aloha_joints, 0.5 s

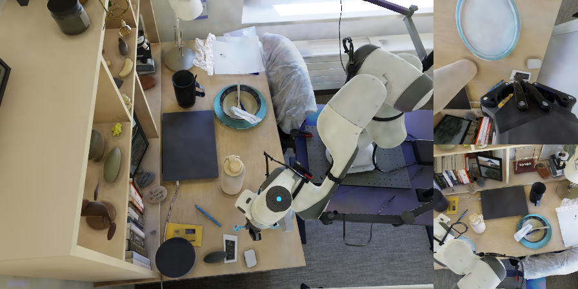R joints 19 14 23 -126 -16 143 42, 438 381 145, 12 2 -99, -18 98 0, 7. Camera 550 603 1231, 2 -45 -89, -100 -6 1
[0.334, 0.242, 0.402, -2.193, -0.288, 2.496, 0.735, 0.08]

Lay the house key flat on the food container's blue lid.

[0.314, -0.052, 0.439, -2.561, -0.115, 2.608, 0.641, 0.00]
